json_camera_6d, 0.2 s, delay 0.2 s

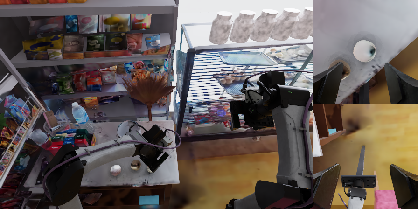R 347 88 636, 0 30 95, 100 -1 1, 87. L -28 282 777, 28 49 82, 65 53 -54, 73. Camera 825, -1 -70 -71
{"right": {"position": [0.347, 0.088, 0.636], "rotation": [-0.015, -0.953, 0.302, 1.000, -0.014, 0.006], "gripper": 0.087}, "left": {"position": [-0.028, 0.282, 0.777], "rotation": [0.706, -0.687, 0.174, 0.652, 0.533, -0.540], "gripper": 0.073}}

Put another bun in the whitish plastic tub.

{"right": {"position": [0.347, 0.088, 0.636], "rotation": [-0.015, -0.953, 0.302, 1.000, -0.013, 0.006], "gripper": 0.087}, "left": {"position": [-0.022, 0.296, 0.797], "rotation": [0.699, -0.699, 0.154, 0.652, 0.533, -0.540], "gripper": 0.073}}
